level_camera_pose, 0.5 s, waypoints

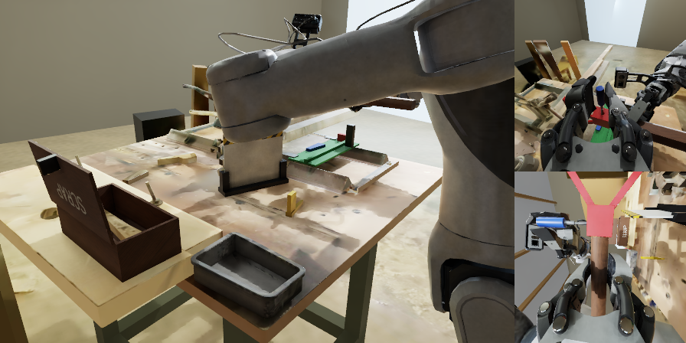R 216 189 1041, -93 -1 -36, -1 100 0, 26. L 163 102 1066, 36 -4 93, 93 4 -35, 12. Camera 427, 0 37 93, 100 0 0
R554547510407499464499600500026 L541525517536496593593504465012

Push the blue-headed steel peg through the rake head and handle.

R554547510407499464499600500000 L541527517536496593593504464000
